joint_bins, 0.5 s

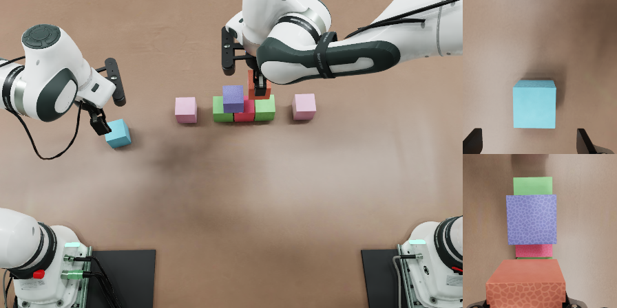R joints 16 27 36 -102 -18 122 -31, 427 -46 173, -1 -1 -100, 100 1 -1, 57. L joints -9 -17 -16 -160 -7 144 54, 347 382 139, 0 0 -100, -96 -28 0, 89. Camera -98 24 1029, 35 1 -94, -1 -100 -1

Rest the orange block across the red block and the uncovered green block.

137 142 118 125 120 145 133 48 132 166 126 123 143 170 117 254
